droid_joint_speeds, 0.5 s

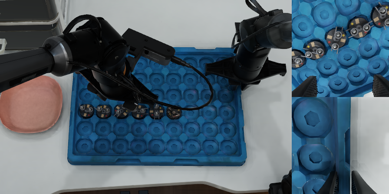R joints 10 106 -44 -3 31 20, 271 -249 30, 1 0 -100, -9 -100 0, 12. L joints -53 110 -72 2 57 -24, 215 13 116, -1 0 -100, -53 -85 1, 50. Camera -160 -11 970, 40 -3 -91, -8 -100 0

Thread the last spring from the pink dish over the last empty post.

[0.00, 0.00, 0.00, 0.00, 0.00, 0.00, 1.00, 0.00, 0.00, 0.00, 0.00, 0.00, 0.00, 0.50]
